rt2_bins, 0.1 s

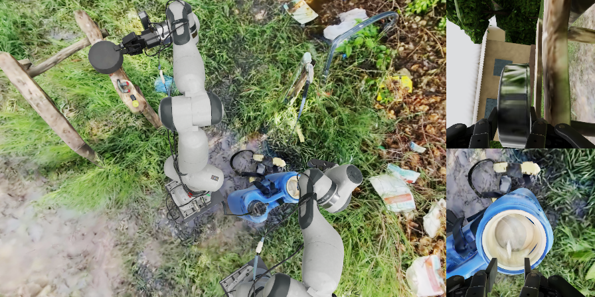R 388 -17 443, -21 14 -97, 74 -62 -25, 38. L -7 857 717, -99 12 0, 1 13 -99, 42. Camera -28 3 1780, 15 24 -96, 85 -53 0

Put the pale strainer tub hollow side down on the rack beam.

0 129 129 129 128 128 128 147 128 128 128 128 128 129 249
